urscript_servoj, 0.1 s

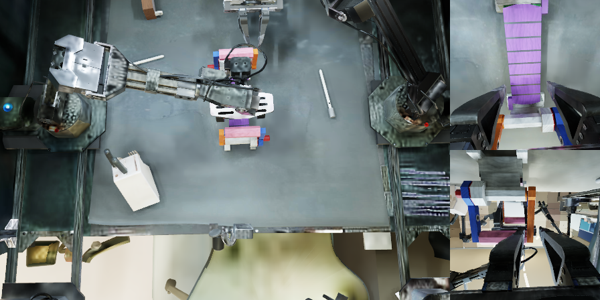R joints -42 54 -39 55 121 54, 164 -46 124, -94 -3 -35, 4 -100 -4, 21. L joints -5 28 -12 11 74 -103, -13 -4 76, 17 0 -98, 6 -100 1, 62. Camera -291 28 1039, 18 1 -98, -1 -100 -1
servoj([-0.7248, 0.9412, -0.6846, 0.9519, 2.1094, 0.9411]) # right
rq_move(169) # right
servoj([-0.0949, 0.4934, -0.2015, 0.1851, 1.2860, -1.7915]) # left
rq_move(2) # left

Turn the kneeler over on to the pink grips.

servoj([-0.0912, 0.4955, -0.1944, 0.1863, 1.2734, -1.7898]) # left
rq_move(0) # left
